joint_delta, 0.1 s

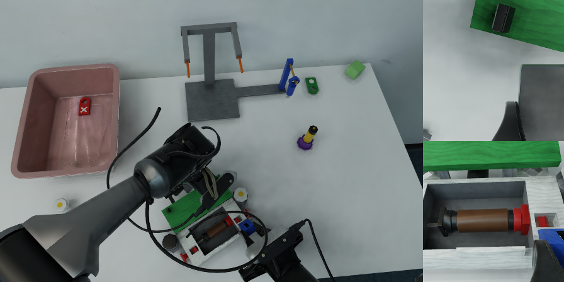R joints 74 104 -9 47 -58 1, 198 -98 43, 75 38 -54, 45 -89 0, 25. L joints -44 121 -90 15 60 86, 339 33 67, 21 10 -97, -64 77 -6, 54. Camera 95 1 703, 45 -5 -89, -12 -99 0

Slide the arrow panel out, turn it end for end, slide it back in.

R497494497504520485475 L495499503487500503489
